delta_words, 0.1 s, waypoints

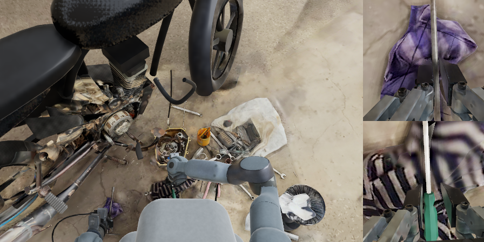R -15 1437 413, -7 100 0, 99 7 14, 23. L -322 1435 272, 3 84 54, 100 -2 -3, 9. Camera 1475, 2 88 48, 100 -2 0

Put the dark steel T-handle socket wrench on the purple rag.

R left 1 up 17 away 1 tipaway 0 open 10 L right 1 down 2 near 1 tipaway 0 close 9
